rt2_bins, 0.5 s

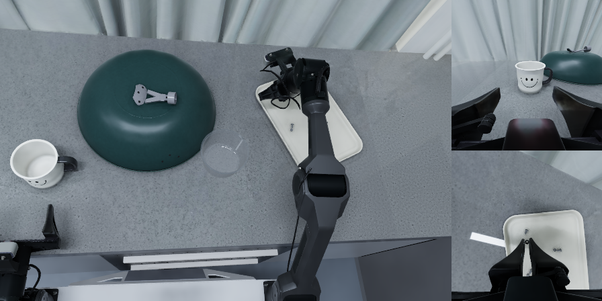R 524 -301 59, 36 -1 -93, 33 -93 14, 7. L 184 300 69, 99 3 -12, 3 -100 -2, 100. Camera -4 4 847, 40 -17 -90, -4 -99 16

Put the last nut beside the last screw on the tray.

0 128 128 114 129 130 128 245 128 128 128 128 128 128 0
